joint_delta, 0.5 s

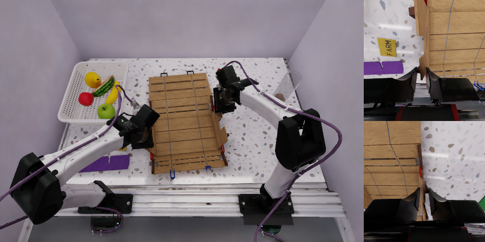R joints 23 103 77 -39 5 17, 368 -150 91, 43 9 -90, 10 -99 -5, 25. L joints -39 75 50 -45 -16 -41, 215 160 86, 43 1 -90, 8 -100 3, 26. Camera -118 14 850, 50 0 -87, 0 -100 0

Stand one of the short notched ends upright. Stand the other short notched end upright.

R539525539469550529485 L456557565464464453485
